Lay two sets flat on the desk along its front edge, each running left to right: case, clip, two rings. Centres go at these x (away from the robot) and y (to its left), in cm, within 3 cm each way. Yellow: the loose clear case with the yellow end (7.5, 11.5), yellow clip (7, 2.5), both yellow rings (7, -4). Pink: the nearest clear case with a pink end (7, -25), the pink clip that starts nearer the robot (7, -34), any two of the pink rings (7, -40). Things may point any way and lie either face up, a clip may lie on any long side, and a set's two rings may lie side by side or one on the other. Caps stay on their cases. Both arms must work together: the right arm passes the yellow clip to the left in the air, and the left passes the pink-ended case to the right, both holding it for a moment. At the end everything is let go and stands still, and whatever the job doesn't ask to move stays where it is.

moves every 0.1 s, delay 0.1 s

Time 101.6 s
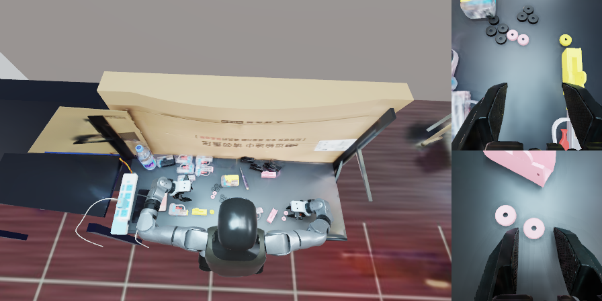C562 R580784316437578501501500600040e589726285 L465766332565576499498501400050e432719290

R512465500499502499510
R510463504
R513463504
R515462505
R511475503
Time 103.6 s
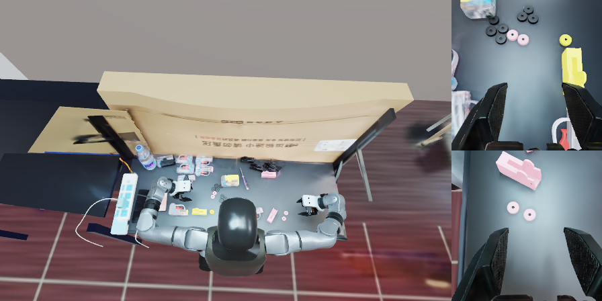C562 R587766317438578501503501600050e592715283 L465766332565576499498501400050e432719290

hold
hold
hold
hold
hold
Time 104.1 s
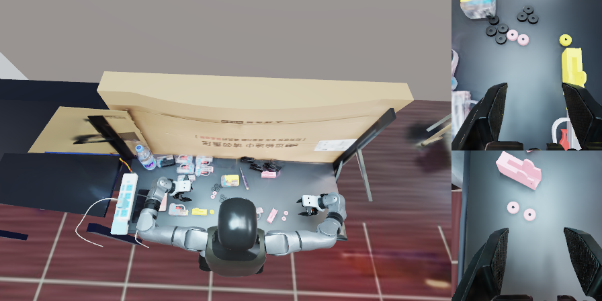C562 R587766317438578501503501600050e592715283 L465766332565576499498501400050e432719290

done
